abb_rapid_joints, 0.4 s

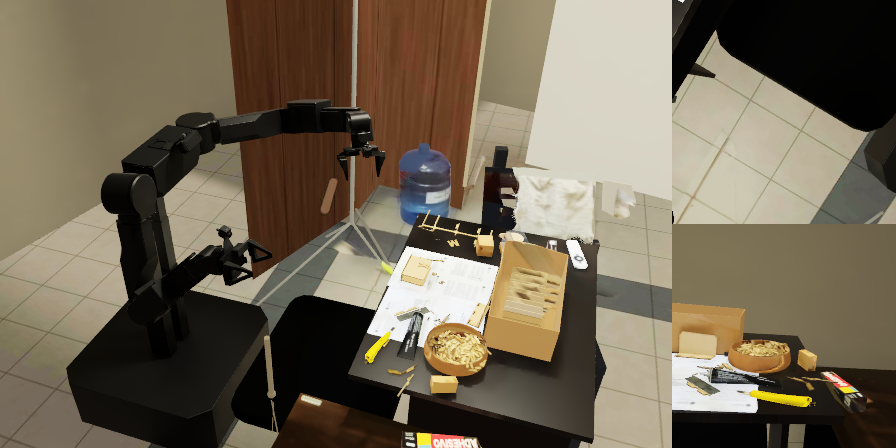R joints -7 10 -5 -128 -3 -3 35, 547 -267 165, 98 -9 20, -10 -99 8, 99. L joints 91 -38 -72 61 93 -36 -90, 688 232 195, 18 -29 -94, -86 -50 -1, 99. Torso joints 140. Base. Camera 1175 -1481 1220, -26 78 -56, 95 32 0
T_ROB_R: MoveAbsJ [-7.5,9.8,-4.6,-127.8,-3.1,-3.4,34.7], vmax, fine, tool0;
T_ROB_R: g_MoveTo 99.1;
T_ROB_L: MoveAbsJ [90.8,-37.8,-72.4,61.2,92.7,-36.0,-89.6], vmax, fine, tool0;
T_ROB_L: g_MoveTo 98.9;
Set_torso [140.0];
Set_base [0.0,0.0,0.0];

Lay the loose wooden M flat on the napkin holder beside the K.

Set_base [20.2,1.1,0.0];
